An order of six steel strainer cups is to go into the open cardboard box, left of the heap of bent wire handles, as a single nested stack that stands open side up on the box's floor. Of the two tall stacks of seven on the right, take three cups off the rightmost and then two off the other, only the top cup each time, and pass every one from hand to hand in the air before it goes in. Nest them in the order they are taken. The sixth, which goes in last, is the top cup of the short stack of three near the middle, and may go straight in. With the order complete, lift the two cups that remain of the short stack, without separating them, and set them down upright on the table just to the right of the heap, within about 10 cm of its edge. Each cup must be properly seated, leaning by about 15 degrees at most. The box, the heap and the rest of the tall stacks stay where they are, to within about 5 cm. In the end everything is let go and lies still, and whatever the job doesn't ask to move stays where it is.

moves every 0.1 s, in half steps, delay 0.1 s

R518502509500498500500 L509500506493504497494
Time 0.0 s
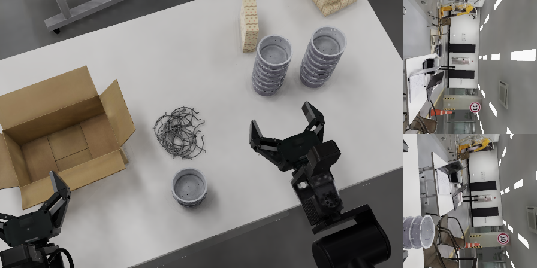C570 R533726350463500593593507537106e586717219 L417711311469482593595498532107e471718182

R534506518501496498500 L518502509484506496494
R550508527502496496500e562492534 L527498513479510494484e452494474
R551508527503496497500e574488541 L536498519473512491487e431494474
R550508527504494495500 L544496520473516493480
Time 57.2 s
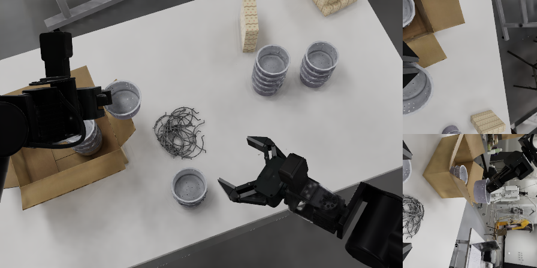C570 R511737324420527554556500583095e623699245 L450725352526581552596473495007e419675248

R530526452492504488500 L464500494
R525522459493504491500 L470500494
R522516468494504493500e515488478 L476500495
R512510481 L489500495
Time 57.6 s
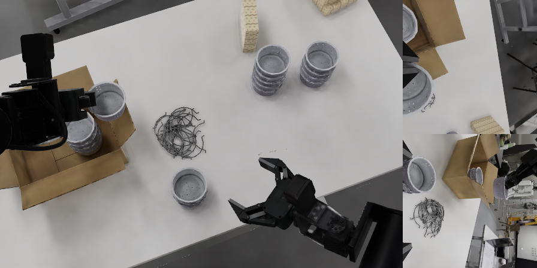C570 R517742315425535555559500581095e629695241 L443725351526581552596473495007e416673247

R510506487500502496500 L491500496
R512508487500502496500 L491500496
R510508485497500497500 L486500497
R510508487497502497500 L490502498
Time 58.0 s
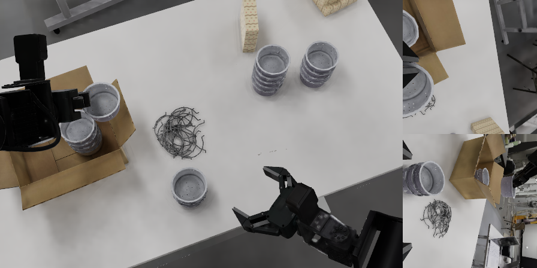C570 R519744312426538556560500580095e630694239 L440725351526581552596473495007e415673246

R509506489 L493502497
R507506488497500497500 L493500497
R508506490 L493500497
R507504492499502497500 L494500498
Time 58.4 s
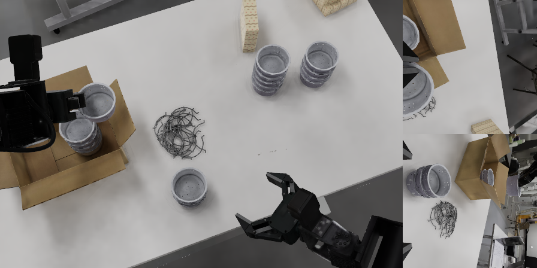C570 R520746309427541555561500579095e631692238 L438725351526581552596473495007e415672246

R506502496
hold
hold
hold
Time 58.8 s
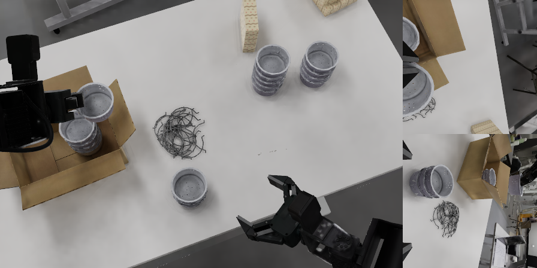C570 R521746308428542556561500579095e632692238 L437725351526582552596473495007e414672246

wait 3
L476500497
L451500493
L430506491
L433514490
L451536493
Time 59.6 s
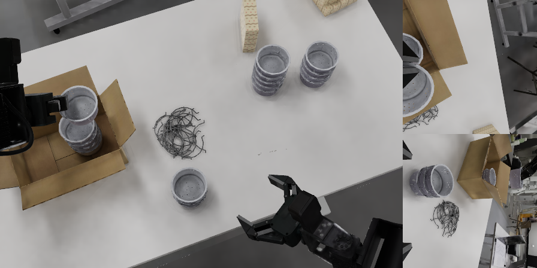C570 R521746308428542556561500579095e632692238 L428726349526581552596473494007e412670244

L471556497
L491572496
L498576495
L503562497
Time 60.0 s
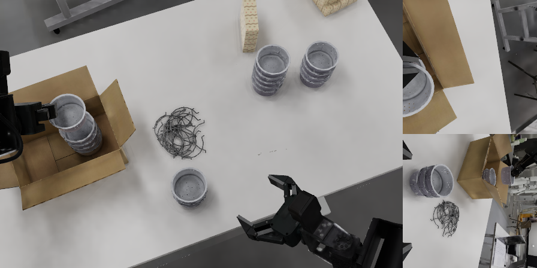C570 R521746308428542556561500579095e632692238 L422736349525581552596473495007e412671243

L503548497
L503538499
L503536497
L503524497500500500518
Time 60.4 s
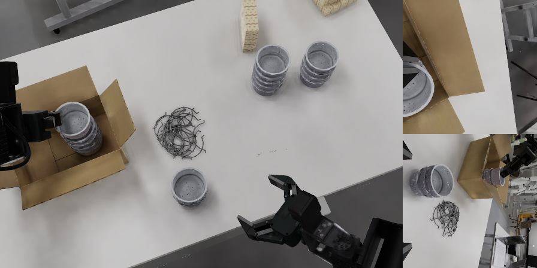C570 R521746308428542556562500579095e632692238 L422745349525581552596473495007e414674244

L503512497500500500518
L500504500500500500514
hold
hold
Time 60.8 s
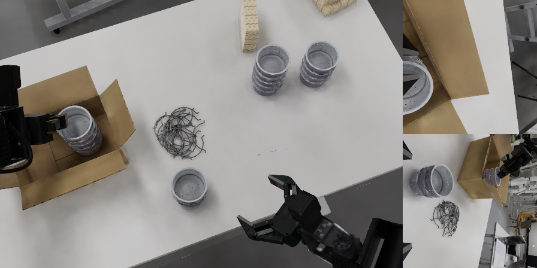C570 R521746308428542556562500579095e632692238 L422747348525582552596473495023e414675243

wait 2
L502470501
L500440500
L517422496
L534428486
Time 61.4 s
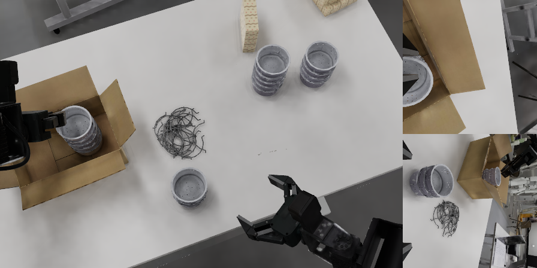C570 R521746308428542556562500579095e632692238 L423740348525582551596474495023e413674243

L552458474e493524474
L558486468e501538472
L566500464
L563500463
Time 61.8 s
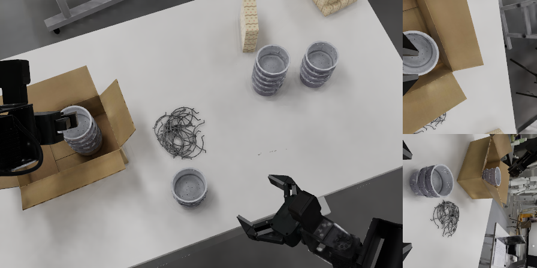C570 R521746308428542556562500579095e632692238 L433733343525582552596474495023e411677238

L560500464
L562500465
L562500465
L562500465
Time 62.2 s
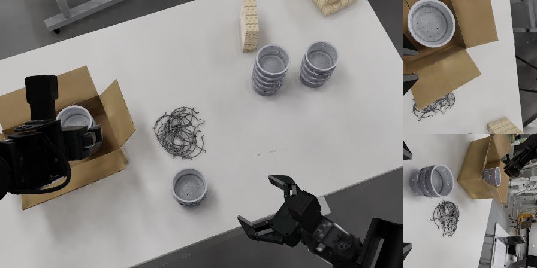C570 R521746308428542556562500579095e632692238 L445733335525582552596474495023e411683232

L562500465
L562500465
L564500464
L564500464
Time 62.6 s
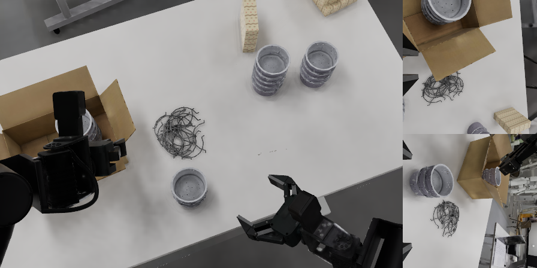C570 R521746308428542556562500579095e632692238 L457733328524582552596474495023e413688228

L564504464
L564510465
L564522465e526536485
L563528463e529538482
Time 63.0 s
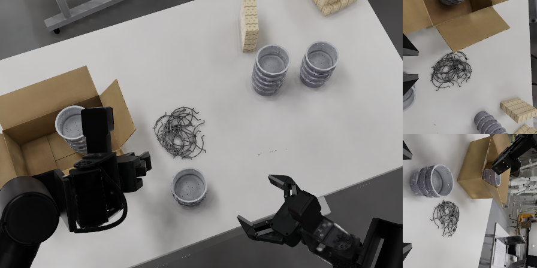C570 R521746308428542556562500579095e632692238 L470735322524582552596474495023e416693225

L548536472
L531538482
L524536484
L515520489
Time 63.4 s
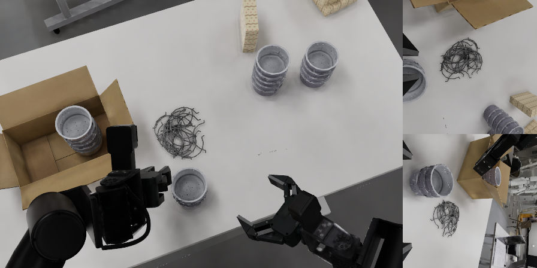C570 R521746308428542556562500579095e632692238 L478742317525581552596474495023e420699222

L512518492
L511518494
L513522490
L509518493
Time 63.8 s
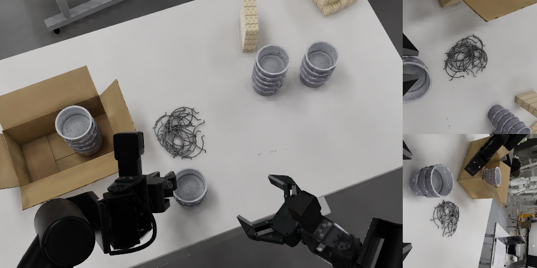C570 R521746308428542556562500579095e632692238 L480745316525581552596474495023e421701221

L509516495
L506516496
L507516494
L507514494
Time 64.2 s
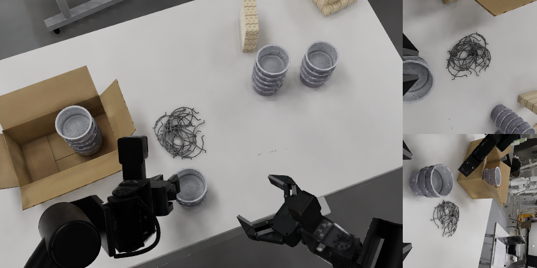C570 R521746308428542556562500579095e632692238 L481748315525581552596474495023e422702220

L506510496
L501504498
hold
hold
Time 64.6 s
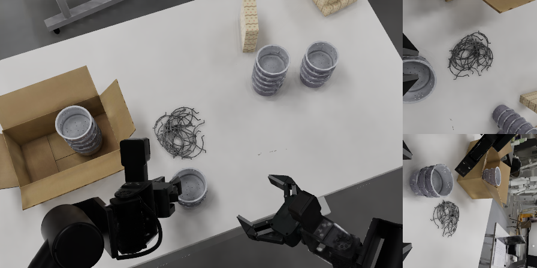C570 R521746308428542556562500579095e632692238 L482750315525581552596474495023e423702219

L500524504
L499544508
L504548510
L509542515
L508522512500500500477
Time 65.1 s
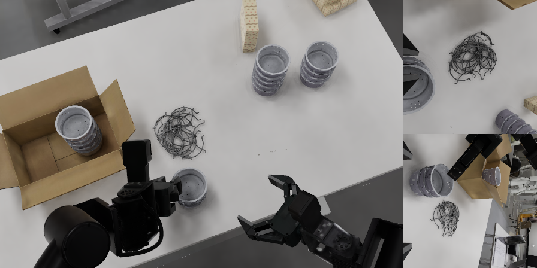C570 R521746308428542556562500579095e632692238 L482757317525581552596473495023e424703220

L502506505500500500477
L499498502500500500487
L500500500499500502494
L500498500500500500494
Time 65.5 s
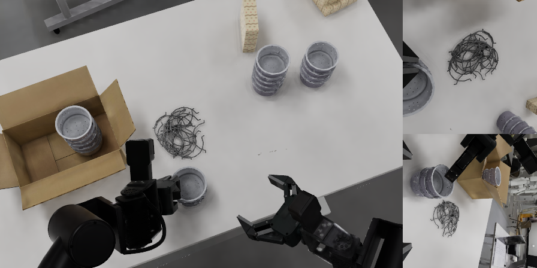C570 R521746308428542556562500579095e632692238 L483759318525582552596474495007e426704221

L502498501500502500494
L500478500
L497456501
L484432513
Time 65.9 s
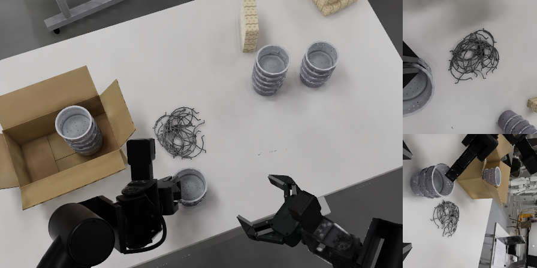C570 R521746308428542556562500579095e632692238 L483757317525582551596474494007e425703222

L471422523
L459410531
L456404534
L447412539
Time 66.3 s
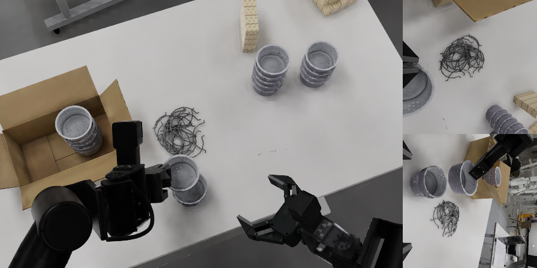C570 R521746308428542556562500579095e632692238 L478742321526582551596473494007e422699226

L445424540
L444444538e489472528
L446458538e492476525
L448474537
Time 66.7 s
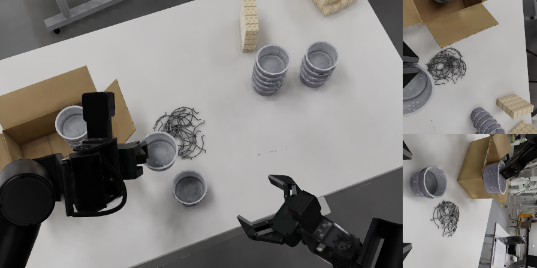C570 R521746308428542556562500579095e632692238 L467729328525582551596474494007e418692232

L446480538
L439488538
L439492538
L440494536
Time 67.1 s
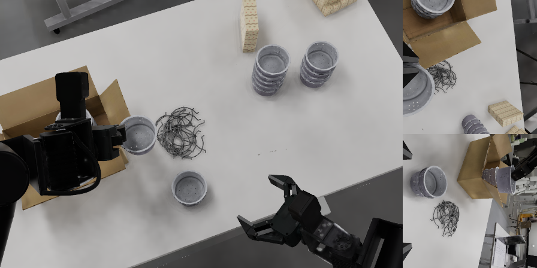C570 R521746308428542556562500579095e632692238 L457726335526582552596473494007e416687236

L443496535
L448498533
L456498528
L465498522
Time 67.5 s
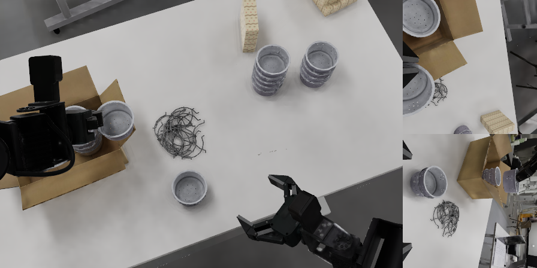C570 R521746308428542556562500579095e632692238 L446725342526581552596473494007e415681240

L480498511
L485498509e491480505
L483500510e491478505
L478500513
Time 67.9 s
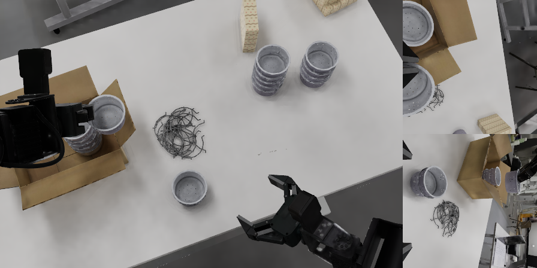C570 R521746308428542556562500579095e632692238 L442725345526582552596473494007e414678241

L483500510
L485500509
L487498510
L487498510
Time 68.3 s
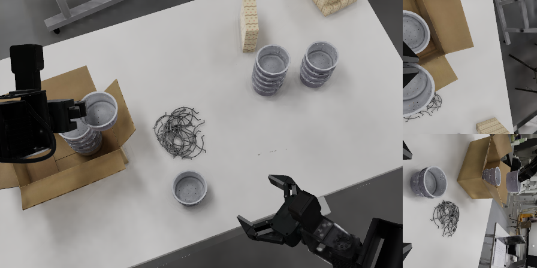C570 R521746308428542556562500579095e632692238 L439725346526582552596474494007e414675243

L491498507
L496500505
hold
hold
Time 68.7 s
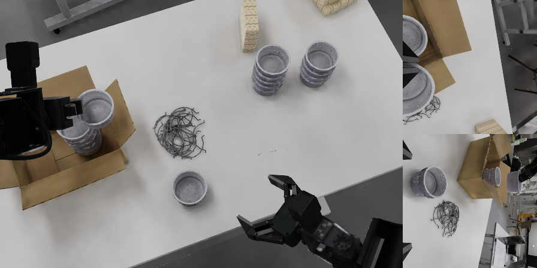C570 R521746308428542556562500579095e632692238 L437725347525582552596474494007e414674243

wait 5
R496504500 L478498500
R491508501 L455500499
R487510501 L435500500
R485512500 L435502500
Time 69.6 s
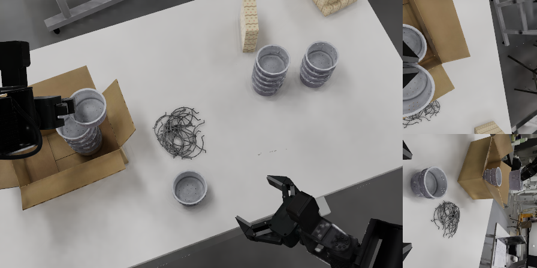C570 R520747308429542556562500579095e631693238 L432725348526582552596473494007e412673243

R483512500 L448520500
R483514500 L458538498
R484512502 L478552495
R485514500 L491558496
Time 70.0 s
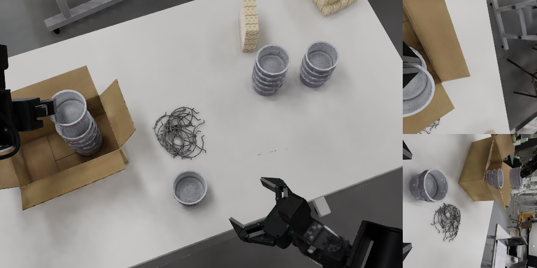C570 R517750308428542556562500579095e628696237 L422730348526581553596474494007e411671243

R482514501 L502552494
R483514500 L502542494
R482512501 L500532496
R482512501 L502532496
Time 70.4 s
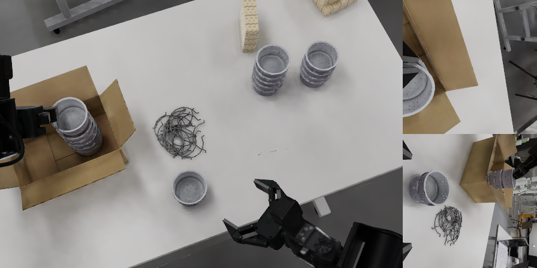C570 R514753308429542556562500579095e625699237 L422738348525581552596474494007e412673243

R483512500 L502522496498500499518
R485514500 L502512496498500499518
R483514500 L499480497500498500514
R482512501 L502454496
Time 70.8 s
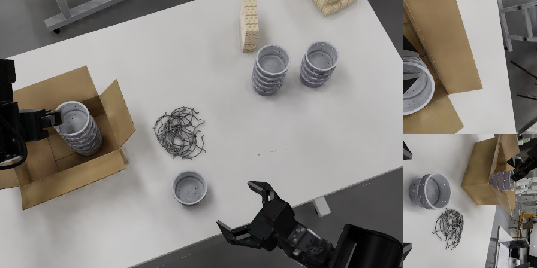C570 R511755308429542556562500579095e622701237 L422741348525582552596474494021e413674243

R482512501 L496440494501500498515
R482512501 L491444490501502498514
R482510501 L486456481502500501527
R482510501 L487464480502500501521
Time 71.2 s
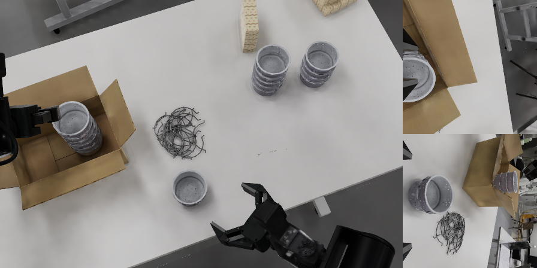C570 R508758307429542556562500579095e619704237 L421731346526582552596473494038e410671241

R482510501 L488470476500500500531
R483512500 L490472477500500500521
R488506502 L493482486500500500513
R488504502 L493488486500500500521
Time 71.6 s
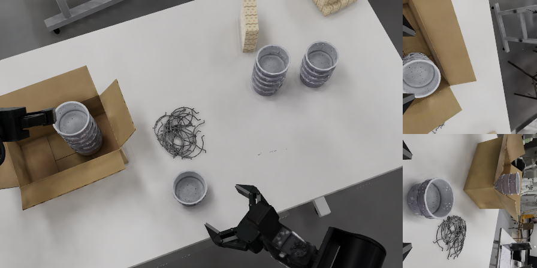C570 R506761307429542556562500579095e616706237 L418725342525582552596474494071e407669237

R488504502 L495484485498500499519
R489506500 L492484484500500500513
R491504501 L495486491
R491502501 L495490491500500500516
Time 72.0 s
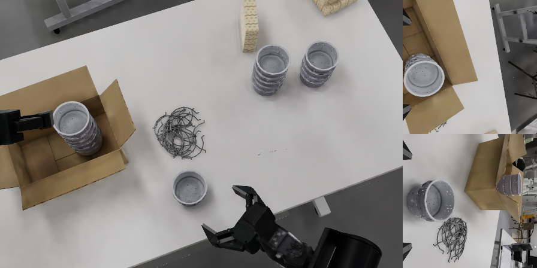C570 R504762307429542556562500579095e615707237 L417722339525582552596474494091e405668235

R490502503 L497490490498500499516
R490504503 L496488490500500500511
R490504503 L495486491
R491502501 L497490492
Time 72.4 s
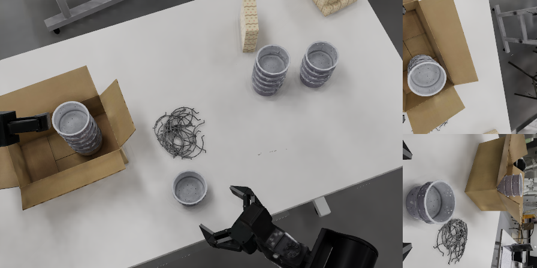C570 R503763307429542556562500579095e613708237 L416720338525582552596474494107e404668234

R493500501 L499496493
R495498502 L500498496e493490495
R497498501 Le495492496
R497498501
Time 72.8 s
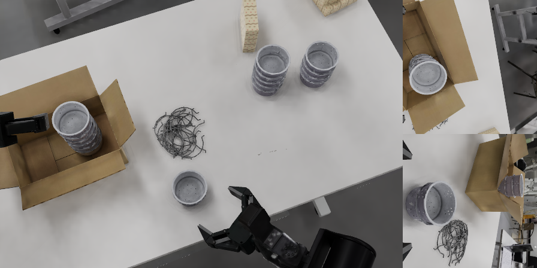C570 R502764307429542556562500579095e612708237 L416719337525581552596474494107e403667233

R497498501
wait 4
R487508512
R473516524
R467520534
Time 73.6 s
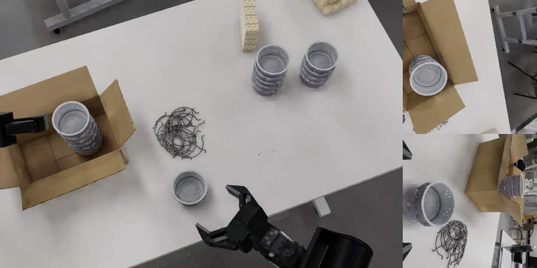C570 R500765309428542556561500579095e610709238 L416719337525582552596474494107e403666233

R466524536
R463522537
R462520536
R466512531500500500494
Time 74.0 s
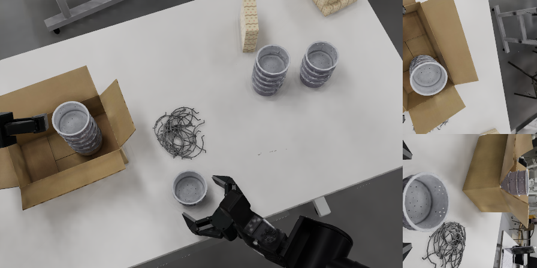C570 R493770315428542556561500579095e601713242 L416719337525582552596474494107e403666233

R470508527500500500494
R483504515500500500471
R496502505500500500474
R500502500501500498483
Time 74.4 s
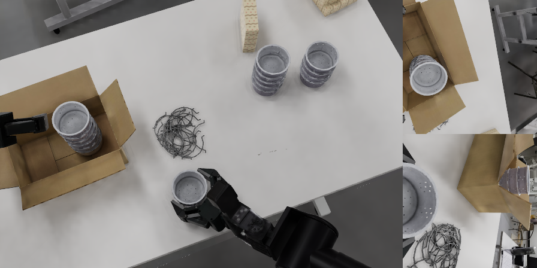C570 R488771320428542556561500579080e595715245 L416719337525582552596474494107e403666233

R500502500501500498490
R502502501500500500490
R503502499500500500490
R502474501
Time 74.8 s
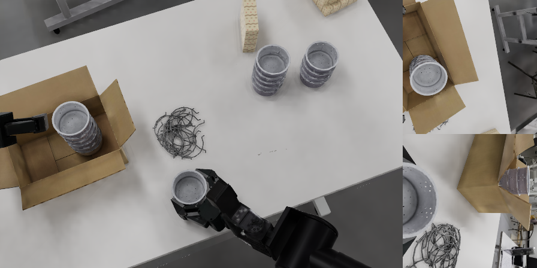C570 R488771320428541556561500579076e596714245 L416719337525582552596474494107e403666233

R502446501
R511440522501504503490
R522454541499506502490
R533478557500510500490
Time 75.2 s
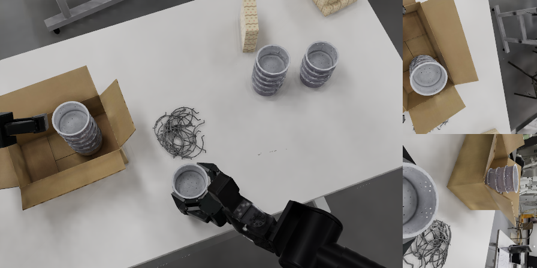C570 R489763322429542557562500578076e598713246 L416719337525582552596474494107e403666233

R534488566503510499490
R536500566503510499490
R537500569502512501490
R538500567500512500490
